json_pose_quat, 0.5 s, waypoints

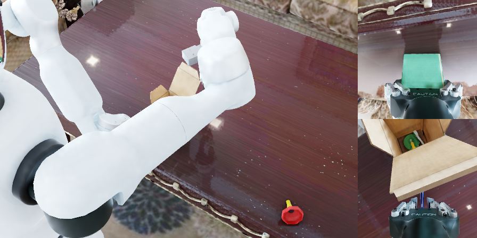R 621 -97 71, 0 0 -100, 52 85 0, 26. L 482 -39 54, 80 -15 -58, 18 98 0, 89. Camera -165 -493 1064, 52 34 -78, 54 -84 0
{"right": {"position": [0.621, -0.097, 0.071], "rotation": [0.002, 0.270, 0.963, -0.001], "gripper": 0.026}, "left": {"position": [0.482, -0.039, 0.054], "rotation": [0.459, 0.082, 0.884, -0.044], "gripper": 0.089}}

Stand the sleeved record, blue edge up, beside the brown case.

{"right": {"position": [0.621, -0.097, 0.066], "rotation": [0.002, 0.271, 0.963, 0.000], "gripper": 0.012}, "left": {"gripper": 0.048}}
